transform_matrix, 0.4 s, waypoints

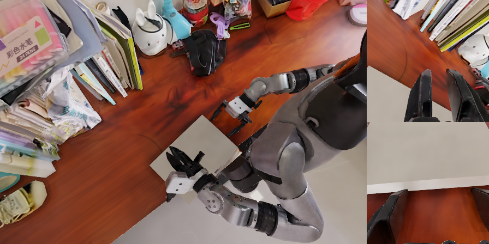R 132 97 9, -8 83 -55, 100 9 -1, 67. L 142 281 112, 96 12 -25, 25 -75 62, 15. Camera 34 315 701, 25 -18 -95, -59 -81 0
right matrix: -0.039 0.996 -0.080 0.132 0.552 0.088 0.829 0.097 0.833 -0.012 -0.553 0.009; gripper: 0.067
left matrix: 0.112 0.250 0.962 0.142 0.655 -0.746 0.117 0.281 0.747 0.617 -0.247 0.112; gripper: 0.015

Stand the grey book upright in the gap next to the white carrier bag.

right matrix: -0.042 0.995 -0.086 0.126 0.554 0.095 0.827 0.099 0.831 -0.013 -0.556 0.008; gripper: 0.066
left matrix: 0.094 0.298 0.950 0.112 0.741 -0.658 0.133 0.278 0.664 0.692 -0.283 0.107; gripper: 0.014
